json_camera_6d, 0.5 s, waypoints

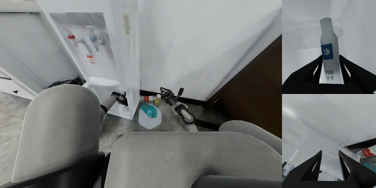R 155 -28 582, -47 -72 51, 35 38 86, 49. L -136 95 821, 27 33 91, 91 21 -34, 47. Base. Camera 743, -1 -70 -72
{"right": {"position": [0.155, -0.028, 0.582], "rotation": [0.807, -0.586, -0.071, 0.351, 0.379, 0.856], "gripper": 0.049}, "left": {"position": [-0.136, 0.095, 0.821], "rotation": [0.303, -0.922, 0.241, 0.915, 0.210, -0.345], "gripper": 0.047}, "base": [0.000, 0.000, 0.000]}

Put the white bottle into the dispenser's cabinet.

{"right": {"position": [0.155, -0.028, 0.582], "rotation": [0.807, -0.587, -0.070, 0.351, 0.380, 0.856], "gripper": 0.049}, "left": {"position": [-0.135, 0.101, 0.835], "rotation": [0.305, -0.924, 0.230, 0.914, 0.216, -0.344], "gripper": 0.004}, "base": [0.000, 0.000, 0.000]}
